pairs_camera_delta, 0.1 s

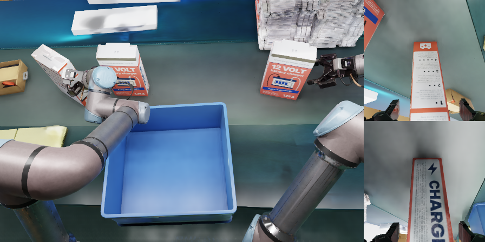R 518 -194 1199, -77 8 63, -27 86 -44, 87. L -430 -164 1222, -58 -7 81, -58 74 -35, 87. Camera 1160, -8 -46 -88

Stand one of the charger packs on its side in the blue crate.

R: position x=-32 y=+3 z=+23 rotation rx=+0.4 ry=-0.1 rz=+0.5 | L: rotation rx=+0.1 ry=+0.0 rz=+0.0
